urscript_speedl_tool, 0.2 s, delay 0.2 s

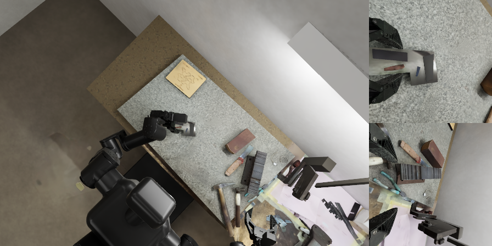R 408 1226 -238, 30 58 76, 93 -2 -36, 95. L -12 1383 217, 42 90 -6, -12 -1 -99, 58. Camera 1407, 1 99 16, 100 -1 0

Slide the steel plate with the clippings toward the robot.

speedl(in_tool([0.000, 0.000, 0.000, 0.00, 0.00, 0.00]), a=5) # right
rq_move(0) # right
speedl(in_tool([0.135, 0.080, 0.062, -0.27, -0.03, 0.62]), a=5) # left
rq_move(147) # left
